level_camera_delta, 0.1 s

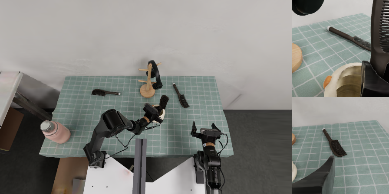R 329 889 295, 6 35 94, 100 3 -8, 100. L 97 980 428, 65 33 69, 74 -7 -67, 19. Camera 1099, 1 88 47, 100 -1 0

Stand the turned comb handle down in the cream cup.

R500500500 L500500500500500500490
